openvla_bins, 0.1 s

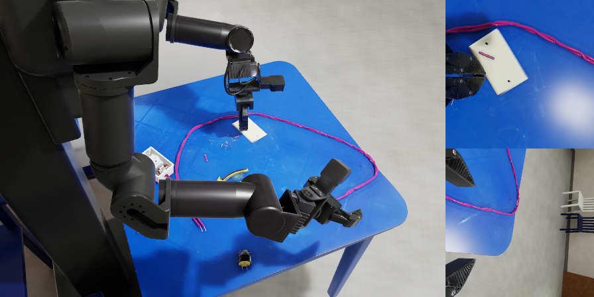R 320 129 1035, 65 -1 76, 59 62 -51, 103. L 71 -73 1355, 3 65 76, 9 75 -65, 3. Camera 1040, 0 -64 -77

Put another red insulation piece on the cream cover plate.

128 128 128 128 128 128 255 131 127 128 127 127 125 0
